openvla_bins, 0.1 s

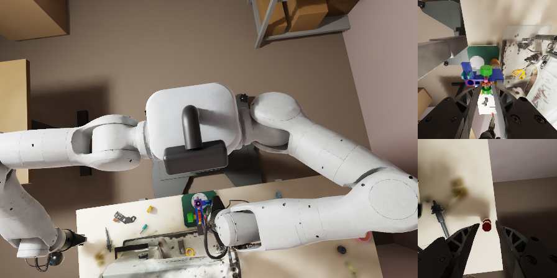R -523 412 963, 1 41 91, -100 3 0, 38. L 0 269 828, -32 20 92, 11 98 -17, 24. Camera 1047, 0 -16 -99

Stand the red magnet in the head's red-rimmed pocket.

128 128 128 128 128 128 118 129 127 126 128 128 128 78
